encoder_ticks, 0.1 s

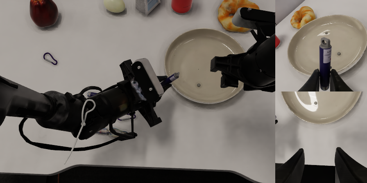R joints 28 81 -58 5 57 27, 257 -160 189, 16 17 -97, -2 -98 -18, 38. L joints -51 111 -38 1 -41 21, 293 -29 90, 57 -67 -48, -82 -50 -29, 11. Camera -9 -8 715, 41 5 -91, 7 -100 -2
2366,2965,1389,2101,2700,2351,38,1463,3307,1613,2057,1582,2290,11

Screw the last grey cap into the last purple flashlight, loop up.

2311,2872,1484,2085,2655,2264,43,1487,3264,1597,2081,1709,2320,0
